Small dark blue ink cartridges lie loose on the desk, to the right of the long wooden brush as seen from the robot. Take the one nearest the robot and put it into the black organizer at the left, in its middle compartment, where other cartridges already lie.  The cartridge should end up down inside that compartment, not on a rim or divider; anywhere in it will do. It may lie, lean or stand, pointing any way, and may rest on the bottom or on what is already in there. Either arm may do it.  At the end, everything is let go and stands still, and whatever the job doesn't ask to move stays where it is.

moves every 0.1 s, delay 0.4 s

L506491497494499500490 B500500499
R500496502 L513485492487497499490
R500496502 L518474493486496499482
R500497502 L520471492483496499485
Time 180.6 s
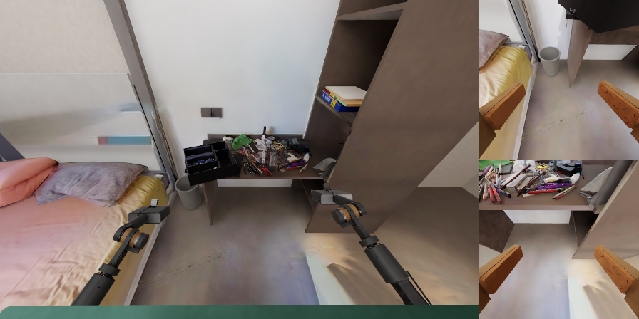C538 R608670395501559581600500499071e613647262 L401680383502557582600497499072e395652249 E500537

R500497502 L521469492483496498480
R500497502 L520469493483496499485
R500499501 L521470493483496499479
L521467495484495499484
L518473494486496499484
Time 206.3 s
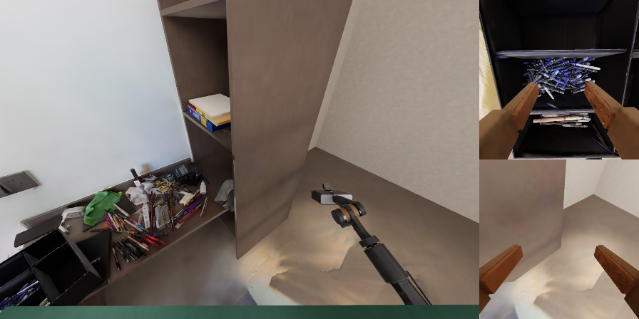C538 R608670395501559581600500499071e613647262 L310655281482598512555500584045e353636223 E500537

done
